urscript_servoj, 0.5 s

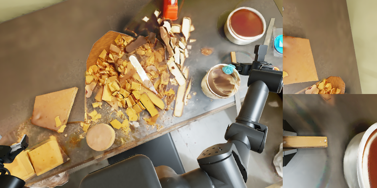R joints -1 -36 -40 -66 6 55 50, 324 -686 21, 52 -3 -85, -31 -94 -16, 24. L joints 13 10 40 -131 -23 52 -80, 363 425 214, 75 -33 -57, -39 -92 2, 107. Camera 206 -83 1017, 15 -6 -99, -36 -93 0
servoj([-0.0253, -0.6229, -0.6935, -1.1593, 0.1060, 0.9555, 0.8724]) # right
rq_move(198) # right
servoj([0.2196, 0.1811, 0.7013, -2.2904, -0.4024, 0.8995, -1.4015]) # left
rq_move(0) # left

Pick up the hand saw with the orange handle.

servoj([0.0453, -0.7285, -0.7339, -1.3948, 0.1032, 1.2163, 0.9961]) # right
rq_move(255) # right
servoj([0.2532, 0.2180, 0.6963, -2.2981, -0.3294, 0.9196, -1.3444]) # left
